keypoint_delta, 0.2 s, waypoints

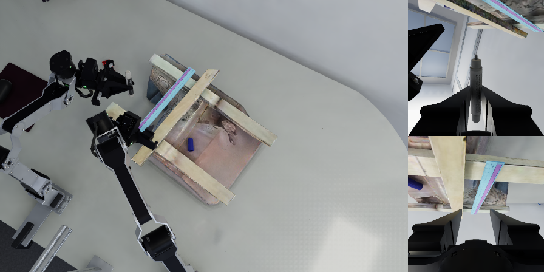R -189 1040 371, 34 71 61, -87 0 49, 49. L -228 969 468, 99 1 -14, 13 26 96, 15. Camera 1290, -1 95 30, 100 1 0

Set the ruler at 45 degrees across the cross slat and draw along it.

R482519508511496495506497504 L501499498498495486502503514
